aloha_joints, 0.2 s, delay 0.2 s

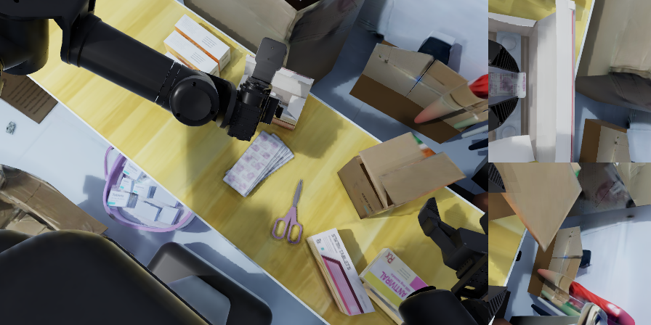R joints -2 -8 -14 -133 34 71 64, 477 -326 135, 77 24 -59, 29 -96 0, 94. L joints -86 37 -114 -108 131 -10 68, 509 109 48, 54 9 -84, 16 -99 0, 26. Camera 177 -41 756, 23 15 -96, 54 -84 0
[-1.502, 0.638, -1.983, -1.891, 2.286, -0.167, 1.190, 0.28, -0.038, -0.146, -0.247, -2.325, 0.594, 1.234, 1.123, 1.00]

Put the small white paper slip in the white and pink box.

[-1.501, 0.642, -1.982, -1.891, 2.285, -0.167, 1.190, 0.20, -0.038, -0.146, -0.247, -2.325, 0.594, 1.234, 1.123, 1.00]
